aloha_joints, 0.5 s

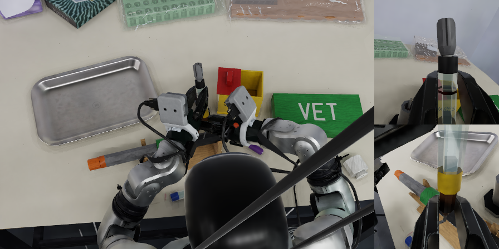R joints -40 -31 4 -21 71 67 4, 310 -8 158, 47 81 -34, 75 -57 -33, 13. L joints -38 20 -18 -36 -63 38 40, 343 1 231, 89 -46 2, -44 -84 32, 18. Camera -104 74 908, 48 -5 -87, -11 -99 0
[-0.665, 0.350, -0.317, -0.633, -1.099, 0.669, 0.694, 0.22, -0.692, -0.545, 0.067, -0.368, 1.233, 1.167, 0.067, 0.17]

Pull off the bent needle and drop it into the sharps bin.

[-0.665, 0.353, -0.318, -0.633, -1.102, 0.659, 0.695, 0.00, -0.597, -0.549, 0.101, -0.415, 1.168, 1.117, 0.108, 0.00]
